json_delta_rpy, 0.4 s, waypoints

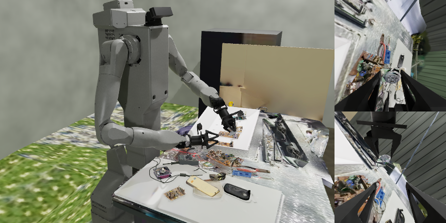R 469 87 162, 83 55 10, 27 -56 78, 69. L 529 190 185, 70 -38 -60, 29 -62 73, 45. Base. Head 0 68. Camera 1091 -1342 888, -52 78 -34, 83 56 0

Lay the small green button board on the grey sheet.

{"right": {"position": {"x": 18.5, "y": 14.1, "z": 2.3}, "rotation": {"roll": -0.2, "pitch": -0.3, "yaw": 0.2}}, "left": {"position": {"x": 16.9, "y": -19.3, "z": 2.3}, "rotation": {"roll": -2.5, "pitch": -2.6, "yaw": 1.2}, "grip": 0.01}}
